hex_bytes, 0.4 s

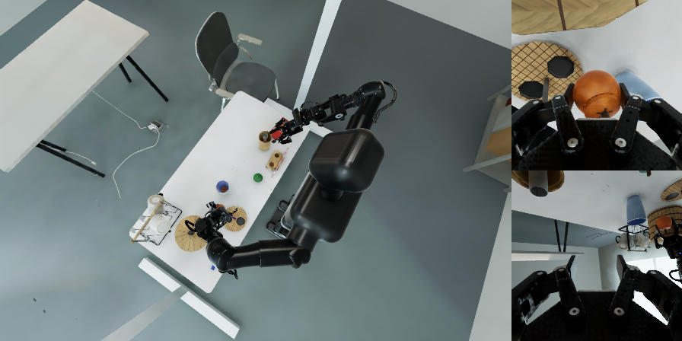R 91 1016 506, -84 51 -19, 17 -10 -98, 57. L -203 1187 136, 8 93 37, -54 -27 79, 62. Camera 1297, 0 95 30, 100 0 0

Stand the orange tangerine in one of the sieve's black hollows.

80080080080080080058780C6958F286C7948925F6
